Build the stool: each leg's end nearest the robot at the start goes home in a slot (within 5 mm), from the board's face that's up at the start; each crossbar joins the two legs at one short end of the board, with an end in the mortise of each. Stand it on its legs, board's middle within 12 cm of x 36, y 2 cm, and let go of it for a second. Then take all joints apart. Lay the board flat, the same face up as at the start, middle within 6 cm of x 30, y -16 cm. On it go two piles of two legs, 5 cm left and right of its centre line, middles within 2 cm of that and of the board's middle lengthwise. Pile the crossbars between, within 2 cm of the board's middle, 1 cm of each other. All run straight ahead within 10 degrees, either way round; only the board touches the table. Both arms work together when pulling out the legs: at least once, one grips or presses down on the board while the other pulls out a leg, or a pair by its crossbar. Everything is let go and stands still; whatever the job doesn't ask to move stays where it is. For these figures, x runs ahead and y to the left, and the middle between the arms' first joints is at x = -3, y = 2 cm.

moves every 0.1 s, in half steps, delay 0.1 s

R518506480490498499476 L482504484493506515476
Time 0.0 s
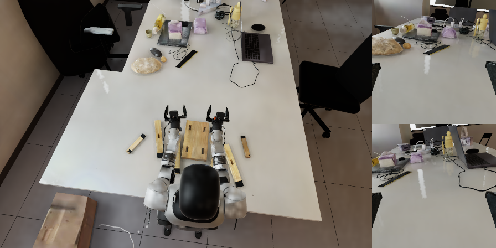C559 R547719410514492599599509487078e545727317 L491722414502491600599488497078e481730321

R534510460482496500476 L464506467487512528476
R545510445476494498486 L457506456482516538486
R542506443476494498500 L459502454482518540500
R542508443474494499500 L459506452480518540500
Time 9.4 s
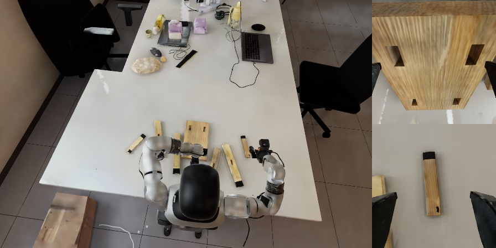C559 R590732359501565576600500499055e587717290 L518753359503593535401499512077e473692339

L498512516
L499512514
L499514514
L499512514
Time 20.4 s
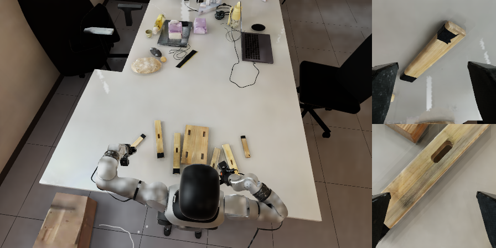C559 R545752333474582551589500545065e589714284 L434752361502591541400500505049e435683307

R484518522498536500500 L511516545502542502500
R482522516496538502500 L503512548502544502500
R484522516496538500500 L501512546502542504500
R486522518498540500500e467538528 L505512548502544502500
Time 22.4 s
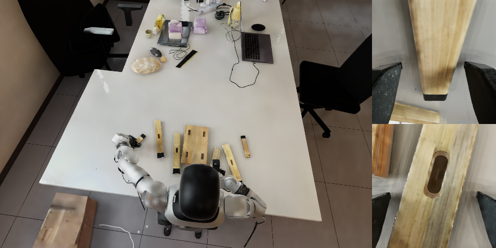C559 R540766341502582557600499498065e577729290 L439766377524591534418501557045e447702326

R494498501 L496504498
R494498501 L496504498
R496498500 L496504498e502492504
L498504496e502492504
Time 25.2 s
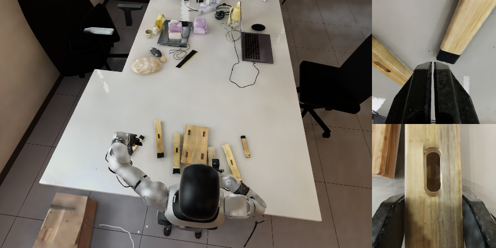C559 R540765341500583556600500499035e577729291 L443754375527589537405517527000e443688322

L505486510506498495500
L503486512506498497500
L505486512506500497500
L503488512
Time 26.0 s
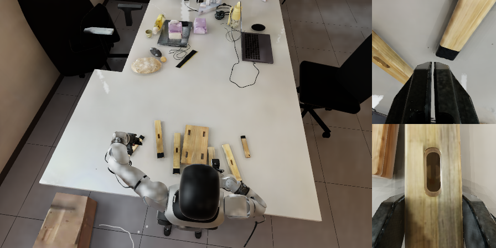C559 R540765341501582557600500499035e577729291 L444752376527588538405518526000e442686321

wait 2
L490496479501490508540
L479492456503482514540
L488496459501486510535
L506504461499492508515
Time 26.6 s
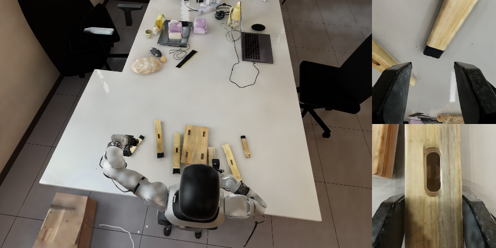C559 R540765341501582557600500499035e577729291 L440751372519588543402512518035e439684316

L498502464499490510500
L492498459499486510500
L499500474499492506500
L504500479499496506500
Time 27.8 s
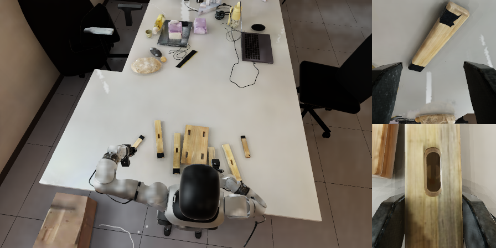C559 R540765341501582557600500499035e577729291 L436749360502590544400500503044e434681303

L506502497
L506504499
L504504500
L504504500
L504502498
L504502498
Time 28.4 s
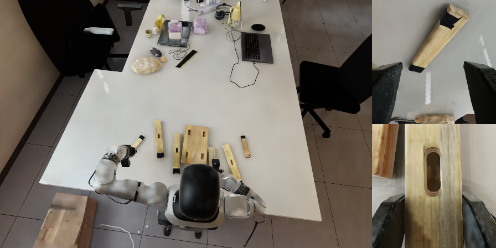C559 R540765341501582557600500499035e577729291 L436749359501590544400500503044e434681302

hold
hold
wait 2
L502510516498514500500
L503520534498528502500
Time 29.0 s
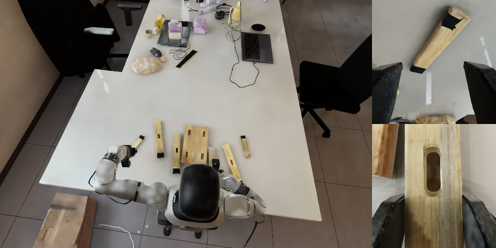C559 R540765341501582557600500499035e577729291 L437749359502590544400501504044e435681304

L497526547498536504500
L493524547500538504500
L493522547500538504500
L491522547501538506500
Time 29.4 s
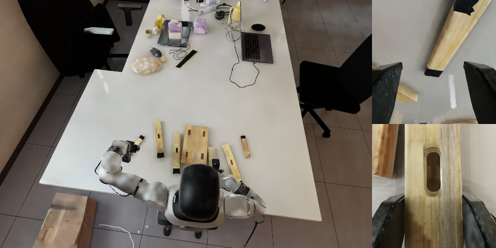C559 R540765341501582557600500499035e577729291 L439754366512591540403502526044e437684313

L486524542501532506500
L484522536501526506500
L484510524502516504500
L484510516503508506500
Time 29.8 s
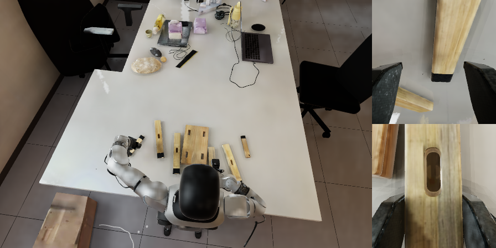C559 R540765341501582557600500499035e577729291 L440760373520591536410502544044e442689321

L483514508502504504500
L490520505
L488516505
L488510505
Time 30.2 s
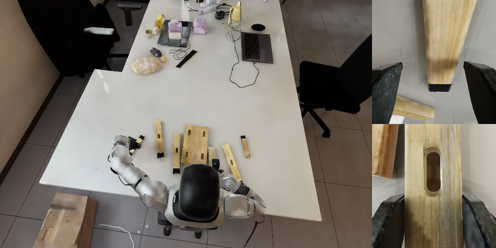C559 R540765341501582557600500499035e577729291 L439763374520591535412501547044e443693323

L490510505
L490508505
L492510505
L492506505
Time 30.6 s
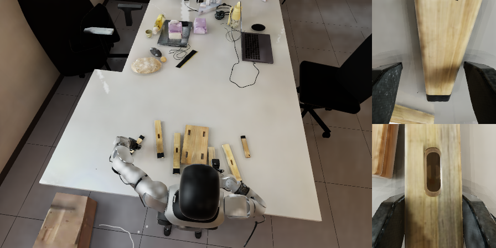C559 R540765341501582557600500499035e577729291 L439766374520591536412501548044e444695324

L494504501
L493504495
L493504495
L493504495
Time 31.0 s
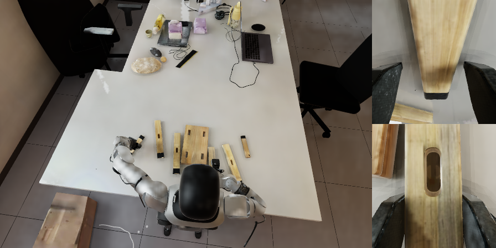C559 R540765341501582557600500499035e577729291 L439766375521591537412501548044e444696324

L493504495
L491504495
L493504495
L493504495498500504460
L496502496498500502460
L494502497498500504468
L492502497498498502475
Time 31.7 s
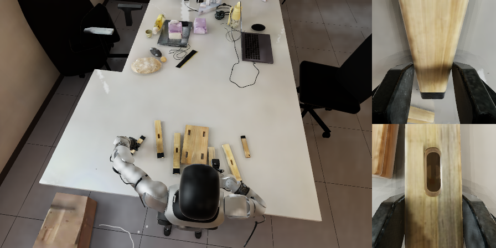C559 R540765341501582557600500499035e577729291 L439766375521590537412501548025e444696324

L492500497498498502475
L494500497498498502475
L494502497
L494502497
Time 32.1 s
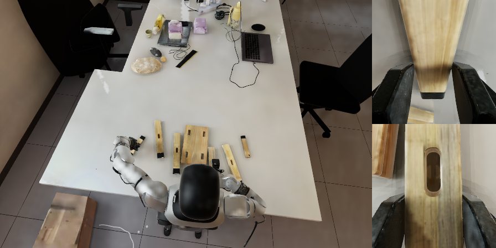C559 R540765341501582557600500499035e577729291 L439766375521591537412501548025e444696324

L494502497
L494500497
L494500497
L494502497
L494502497
L494502497
R500482500 L498468498500494498490
R500462502 L502436498500490496490
R499450506506500501490 L512428497499482488490
R499450508510500501490 L524444502500476482490
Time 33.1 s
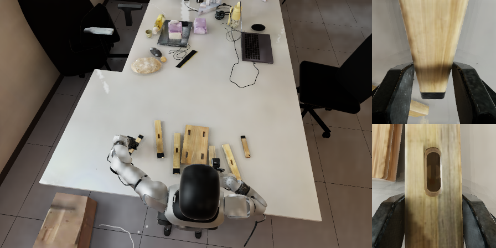C559 R540760342501582558600500499035e577728293 L438758375519591537409502542025e442691322

R499454510514500501490 L530462499500468476490
R499454514514500501490 L537460508503464472490
R498460516514498501490 L539458510503462470490
R498466518512496501490e514478521 L541458512503462468490
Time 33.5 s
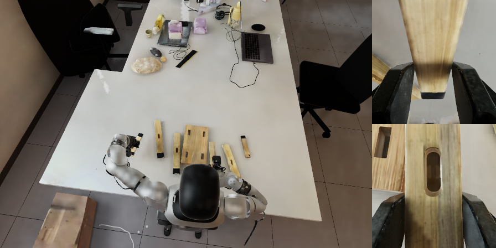C559 R540754344501577564600499500035e578727295 L442755373521590538404512525025e441687320

R494472521510492501490e515474525 L541458512503462468490
R490480519506490501490 L544458514503464468490
R482488520502486502490 L542458514503464468490
R484492522500484500490 L542456516504464465490
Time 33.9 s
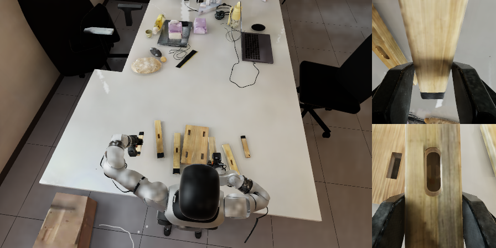C559 R539748347498573569600499504035e580724298 L446750373525587542404527501025e439685317

R484498524496482498490 L542456516504464465490
R482502524494482497490 L544454518504464463490
R483504526494480497490e504472536 L542456516502464464490
R480506524494480499490e501472532 L542456518502466464490
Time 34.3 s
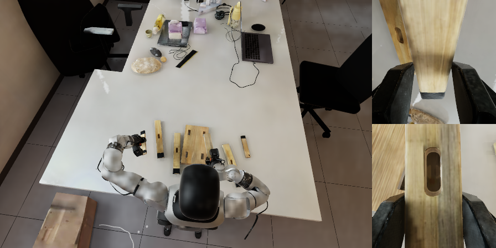C559 R535747352491573568599498515035e580721303 L452746372530584546412543479025e438684314

R482506522492480499490 L542458516500466464490
R480504522492480499490 L540458516500466462490
R483502526494480499490 L540458516500466462490
R481500526494480499490 L538460516500466462490
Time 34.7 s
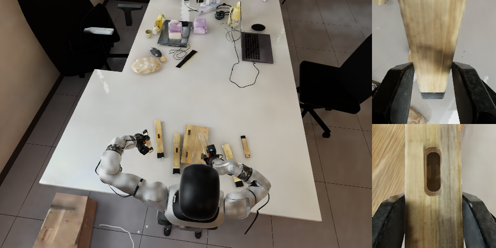C559 R532748355483575564596497528035e580717309 L457742373535580549427556461025e437683312

R481500528494482499490 L536464514498466462490
R481500528496482498490 L538464514498466462490
R483500528494482499490 L535464512496466462490
R485498530496480498490 L535466512496468462490
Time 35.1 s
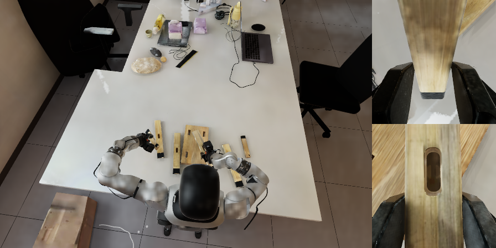C559 R528749359476578558592498540035e578714313 L463739373540575553449566446025e436682310

R485496532498482498490 L533468513494470460490
R485496532498482498490e476496525 L531470513494470460490
R483494532498482498490e474496525 L531470513494468462490
R484492536498482498490 L531470511494468462490
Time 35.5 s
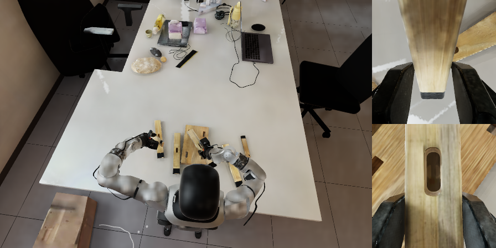C559 R524750362468581550584500554035e574712318 L468737373546569556477570432025e436682308

R490490539500484498490 L531470511492470463490
R488494535498484498490 L531470511492472461490
R491500529498486498490 L531474511492472461490
R491502527500488498490 L533476511492472461490
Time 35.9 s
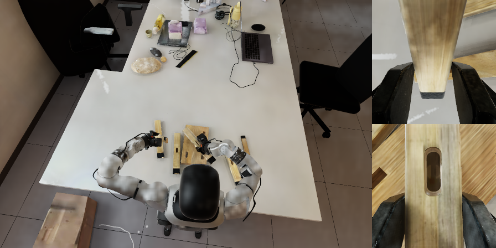C559 R521750367465582546579500561035e571710321 L473735374549564558500567426025e436682308

R492508523500490498490 L533476511490474461490
R492508523502492498490 L535476508490476459490
R494512521502496500490 L535476508488476459490
R496512519 L533476509488476459490
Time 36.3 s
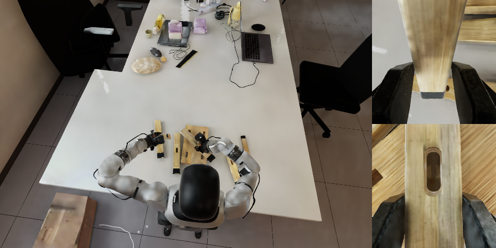C559 R520754369463583541574500567035e569709323 L477734374554558562530556422025e436683309

R496512517 L535478508488478459490
R497514514 L533480509486478459490
R499512512 L533480509488480463490
R499508512 L529478509491484467490
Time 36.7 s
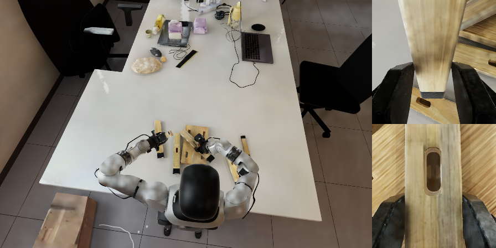C559 R520757369463583541574500567035e568710323 L481733374557553563548540422025e436684310

R497502512 L525480507493486471490
R497500512 L525478507493488473490
R499500510 L525478507493488473490
R499502508 L525480507493488473490e498514502
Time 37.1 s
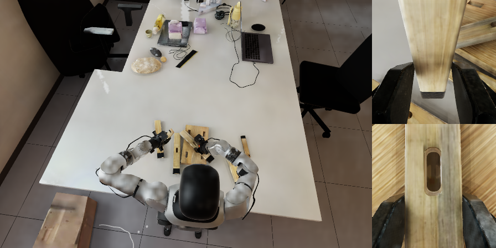C559 R520759370462583542574499567035e568711323 L485733374560548564561524425025e436685311

R501502506 L519482506496490480490e498512500
R503502506 L517474508503496488490
R502502504 L513470511508500495490
R502502504 L509478509506500497490
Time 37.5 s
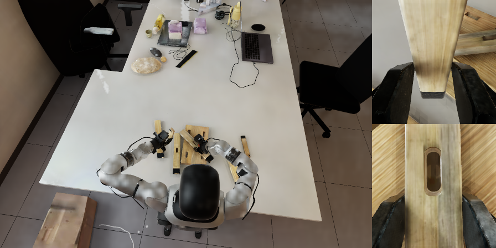C559 R519759371462582543574499567035e568711323 L487733374561546565566516427025e436686311

R502502504 L507482507
R502502504 L507482507
R504502504 L507486505
R504502502 L504490504
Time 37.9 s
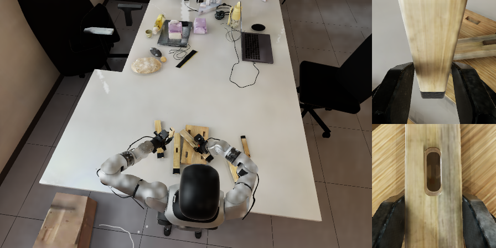C559 R519759371462582543574499567035e568711323 L487731375561544565566517427025e436686311

R504502502 L502496502
R504502502
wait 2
R502502502498500500522
R502500502498500500522
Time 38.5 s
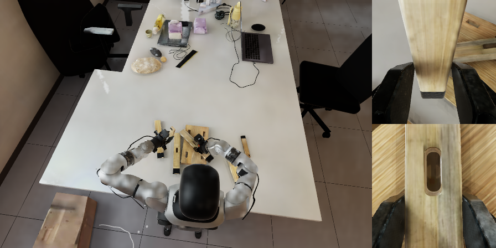C559 R519759371462582543574499568037e568711323 L488731375561544566566517427025e436686311

R506488499500500498518
R514478501
R519454494
R515432492500504504500
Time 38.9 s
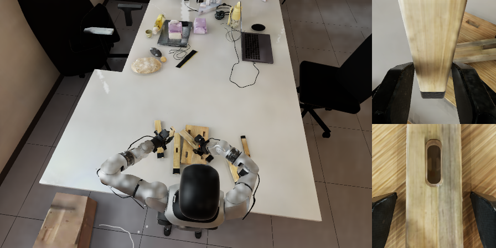C559 R521759369463583542573499568055e569711322 L488731375561544566566517427025e436686311

R524430481503506508500 L502500500
R535440470505508508500 L504500500
R552462462507510507500 L516500498
R552474458507510507500 L526502497
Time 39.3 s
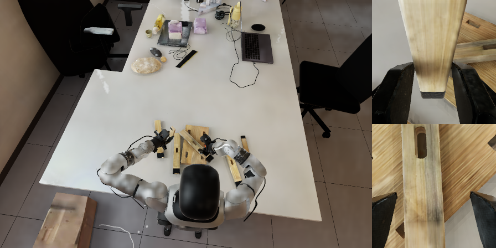C559 R528751365464582544576499564055e576708319 L488731375561544566566517427025e436686312

R538480474509508507500 L526502497
R536480476509508509500 L534502499
R547484473511510509500 L546502497502500502490
R542486478509510507500 L542502496
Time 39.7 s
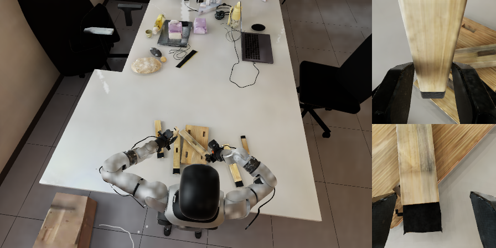C559 R537750357465581547580500560055e584708309 L493731375561543566566517427025e437687314

R542482482513510507500 L544504495
R548484479513512507500 L548504497
R548486481513510505500 L544502497
R545482485515510507500 L544502497
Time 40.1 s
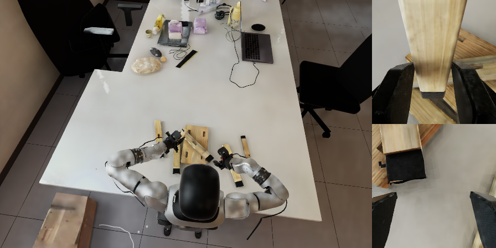C559 R547751349467579551584501554055e591704294 L504732374562543566566518427025e441690320

R550484481515510507500e515464428 L546502499502500504490
R549484487514510503500e510466439 L546502495
R544478495519508504500 L538500500
R550478495518510502500 L540500498
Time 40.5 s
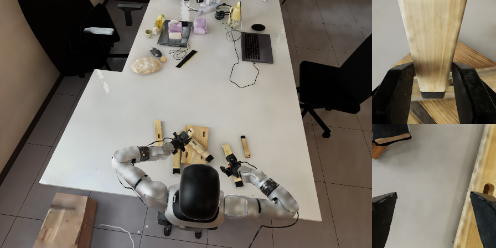C559 R554752343467577554587502549055e593699284 L510732374561543566565519427025e445691325

R555486486514510501500 L544500497
R529474511518504502500 L522500502
R522474516516504502500 L517498504
R527484509512506501500 L519498504
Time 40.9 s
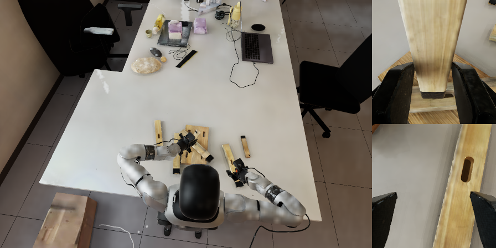C559 R561752339469575559589502545055e593689278 L517733373562544565565519426025e449693329

R532490501510506499500 L522498502
R527486509512506501500 L518496500
R522478518514504499500 L514496501504500502490
R522480518514502499500 L514496501
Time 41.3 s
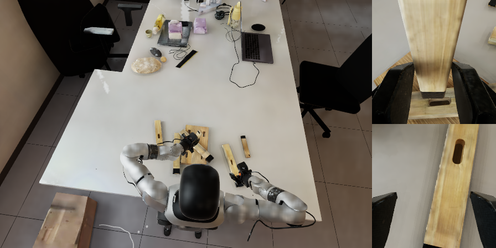C559 R565752336470574560591503542055e592684278 L520733373561544566565519427025e451694331

R523488510510502495500 L514496503
R524494502506502495500 L512496503
R522496500 L510496503
R518496502 L506496501
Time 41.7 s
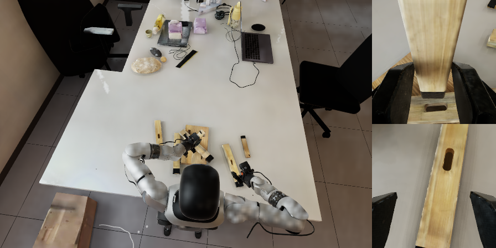C559 R567751336470571564591501541055e592686273 L522734373561544566565520427025e453694332

R515498505 L504494502
R513500505 L502494502
R513500505 L502494502
R512500503 L502494502
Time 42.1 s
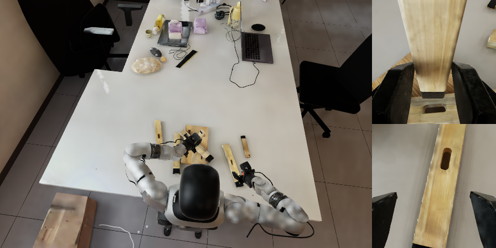C559 R568750336471571564591500541055e592686272 L523734373561544566566520427025e453694332

R512500503 L502494502
R508500503 L502496502
R506500501
hold
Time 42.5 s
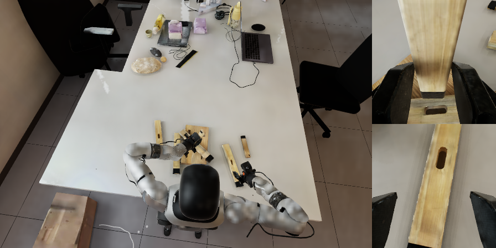C559 R569750336472571565591499541055e592686272 L523733373561543567565520427025e453694332

hold
hold
hold
R492518523500514502500 L498506498
R488534541500524502500 L496510496
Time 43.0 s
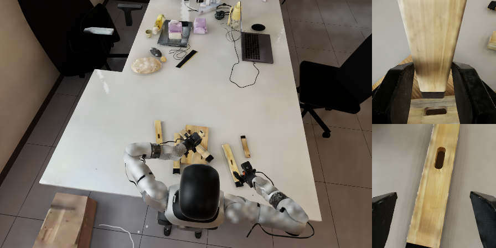C559 R568749339472569567591497541055e592690273 L523733373561543567565520427025e453694332

R493556527490534505500 L495512494
R493584493477530506500 L493514495
R496566496482516498500 L491514495
R498548502490512497500 L491514495
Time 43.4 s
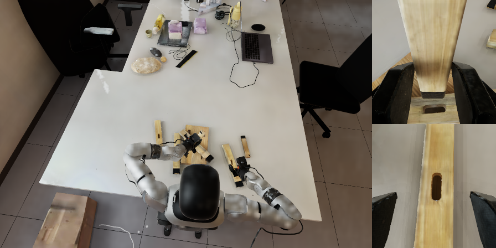C559 R566755346480568570596501526055e593700277 L523734373561543566565520427025e453695332

R500534504494508497500 L493512495
R502526502 L494512497
R502520500 L494512497
R500518500 L492512497
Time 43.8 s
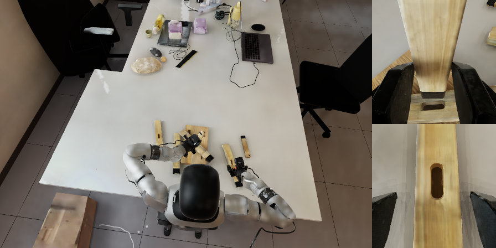C559 R566762347484571569598502521055e592707279 L522735372561543566565520427025e453696332

R498514502 L492510497
R498514502 L492510497
R498512502 L492510497
R498506504 L494510497
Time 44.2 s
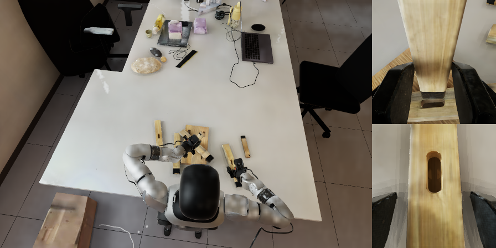C559 R566765346485572568598501521055e591709279 L522736372561543566565520427025e453696331

R498500504 L494508497
R496496502 L494506499
R496496502 L494506499
R496498500 L496506498
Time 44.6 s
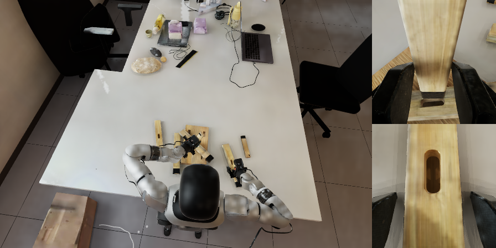C559 R566766347485571568598501521055e591710279 L521737372561543567565520427025e452696331

R496498500 L498504498
R498498500
R498498502
hold
